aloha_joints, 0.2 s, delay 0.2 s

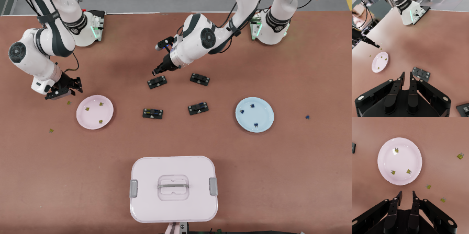R joints 21 -2 -17 -154 13 148 -26, 386 -481 86, -7 13 -99, 31 -94 -14, 35. L joints -30 28 -33 -118 -46 166 124, 316 -90 145, -12 -61 -79, -69 62 -37, 18. Camera 869 28 1034, -35 -3 -94, -1 100 -2
[-0.516, 0.486, -0.580, -2.064, -0.804, 2.891, 2.172, 0.21, 0.359, -0.034, -0.294, -2.695, 0.228, 2.582, -0.448, 0.39]

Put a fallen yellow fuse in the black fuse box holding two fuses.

[-0.514, 0.479, -0.583, -2.070, -0.809, 2.895, 2.174, 0.20, 0.274, -0.037, -0.355, -2.719, 0.136, 2.632, -0.342, 0.39]
